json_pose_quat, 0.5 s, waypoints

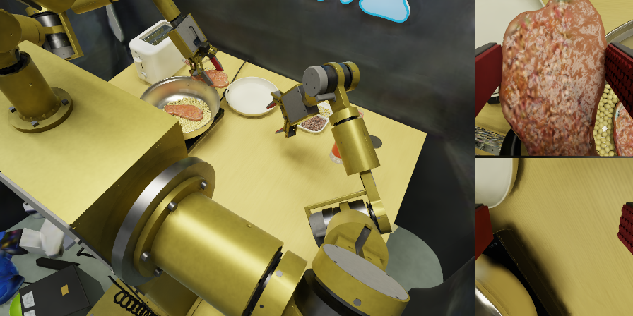R 543 -67 131, 16 52 -84, -48 -70 -52, 77. L 567 180 179, 12 -54 -84, -99 -13 -5, 64. Camera -91 -343 863, 49 32 -81, 55 -84 0
{"right": {"position": [0.543, -0.067, 0.131], "rotation": [0.282, -0.923, 0.262, -0.007], "gripper": 0.077}, "left": {"position": [0.567, 0.180, 0.179], "rotation": [0.169, 0.717, -0.636, 0.232], "gripper": 0.064}}

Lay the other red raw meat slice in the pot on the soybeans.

{"right": {"position": [0.541, -0.068, 0.129], "rotation": [0.283, -0.924, 0.258, -0.005], "gripper": 0.078}, "left": {"position": [0.426, 0.212, 0.167], "rotation": [0.212, 0.619, -0.735, 0.179], "gripper": 0.058}}
